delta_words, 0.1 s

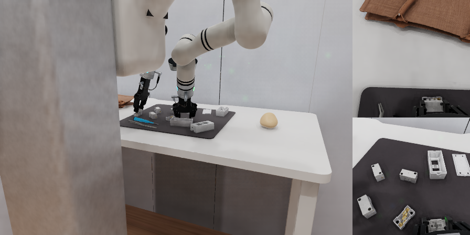R 33 273 950, 3 81 58, 100 -1 -4, 35. L -155 258 1034, -27 96 10, 37 0 93, 35. Camera 295, 0 28 96, 100 0 0

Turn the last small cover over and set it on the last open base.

R right 0 tipaway 0 close 7 L left 4 away 3 tipaway 0 close 7
